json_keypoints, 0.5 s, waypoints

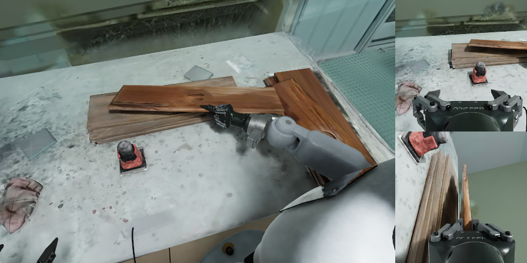R 539 -78 174, 85 50 -15, 23 -10 97, 16. L 304 451 336, 75 -33 -58, -40 -92 1, 102. Camera 88 196 809, 49 -27 -83, -50 -87 -1
{"right": {"points": [437.3, -138.0, 192.7, 535.2, -75.8, 157.2, 543.5, -79.3, 191.6]}, "left": {"points": [214.9, 490.3, 405.6, 280.3, 394.8, 336.9, 328.5, 506.6, 335.3]}}

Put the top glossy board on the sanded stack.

{"right": {"points": [541.0, -91.3, 187.6, 626.4, -11.3, 159.4, 632.2, -13.2, 178.4]}}
